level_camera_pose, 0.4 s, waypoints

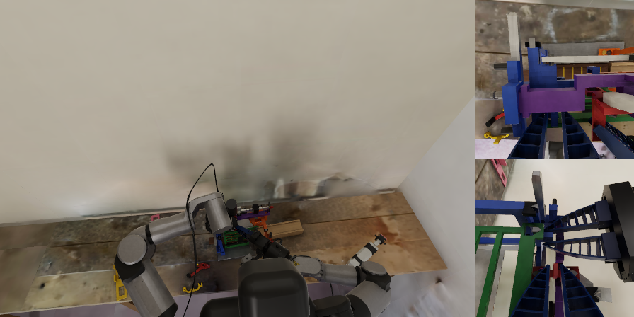R -35 979 453, -81 1 59, -3 -100 -3, 12. L -89 983 450, 0 97 25, 98 -5 17, 16. Camera 1203, -2 76 65, 100 3 0
R491745363419501559497400497012 L478746363500597525598495517016

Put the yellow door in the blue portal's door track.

R498744359419501558497400497012 L478738361501597526598495517015
